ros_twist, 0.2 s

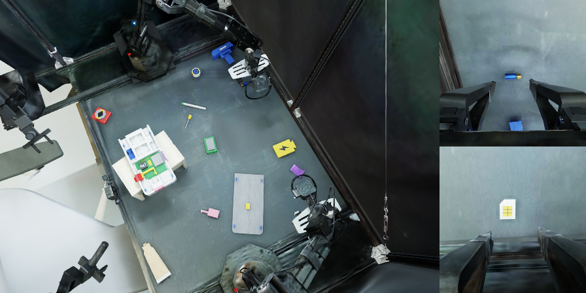R 249 -365 69, 1 16 -99, 100 1 1, 39. L 313 181 55, 1 -1 -100, -100 3 -1, 48. Camera -40 -298 1037, 13 27 -95, 90 -44 0

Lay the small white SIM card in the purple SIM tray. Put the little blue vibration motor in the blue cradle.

right_twist: {linear: {x: -0.001, y: 0.007, z: -0.028}, angular: {x: -0.02, y: -0.01, z: -0.02}}
right_gripper: {position: 0.038}
left_twist: {linear: {x: -0.003, y: 0.002, z: -0.003}, angular: {x: 0.00, y: 0.00, z: 0.00}}
left_gripper: {position: 0.048}
